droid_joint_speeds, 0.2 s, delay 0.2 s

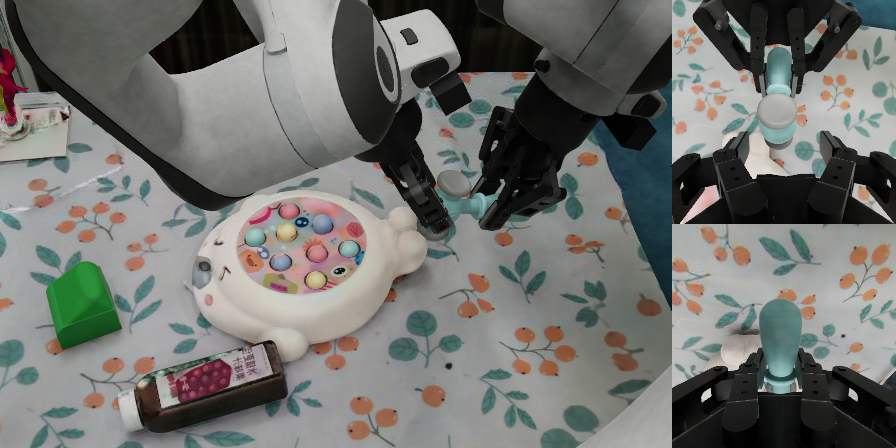R joints 14 1 -20 -146 35 135 3, 418 -232 125, -6 40 -91, -99 -14 0, 26. L joints -32 8 -13 -137 -46 161 32, 399 -159 164, 7 -44 -89, -98 -17 1, 64. Camera -155 -13 746, 67 -7 -74, -10 -99 0

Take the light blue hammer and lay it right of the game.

[0.00, 0.00, 0.00, 0.00, 0.00, 0.00, 0.00, 1.00, 0.00, 0.08, -0.03, 0.03, -0.05, 0.05, 0.04, 0.24]
